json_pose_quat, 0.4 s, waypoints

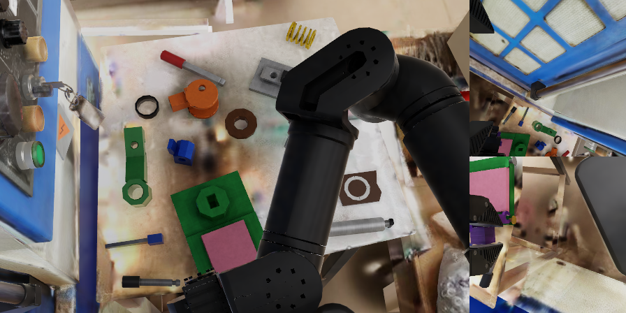R 298 -11 104, 23 -8 -97, 39 92 2, 23. L 265 234 528, 54 -9 -84, -16 -99 0, 108. Camera 169 35 1039, 26 -26 -93, -71 -71 0
{"right": {"position": [0.298, -0.011, 0.104], "rotation": [0.124, 0.199, 0.972, -0.017], "gripper": 0.023}, "left": {"position": [0.265, 0.234, 0.528], "rotation": [0.024, 0.956, -0.077, 0.282], "gripper": 0.108}}

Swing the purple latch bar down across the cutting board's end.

{"right": {"position": [0.298, -0.014, 0.111], "rotation": [0.122, 0.201, 0.972, -0.019], "gripper": 0.000}}
